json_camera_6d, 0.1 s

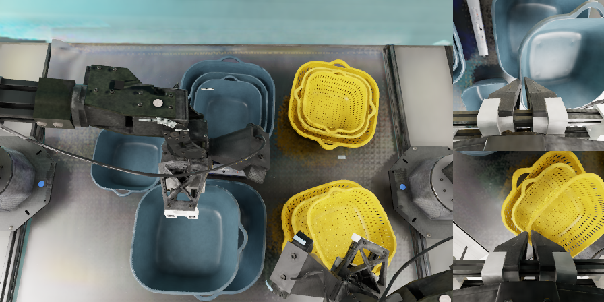R 188 204 538, 9 8 99, 44 -90 4, 2. L -63 62 543, -2 51 86, -4 86 -51, 2. Camera 716, 3 -29 -96
{"right": {"position": [0.188, 0.204, 0.538], "rotation": [-0.894, -0.434, 0.115, 0.440, -0.897, 0.036], "gripper": 0.002}, "left": {"position": [-0.063, 0.062, 0.543], "rotation": [0.999, 0.041, -0.003, -0.037, 0.861, -0.507], "gripper": 0.002}}

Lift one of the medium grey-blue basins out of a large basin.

{"right": {"position": [0.188, 0.204, 0.538], "rotation": [-0.894, -0.434, 0.115, 0.440, -0.897, 0.036], "gripper": 0.000}, "left": {"position": [-0.099, 0.070, 0.545], "rotation": [0.998, 0.063, 0.015, -0.048, 0.865, -0.500], "gripper": 0.000}}
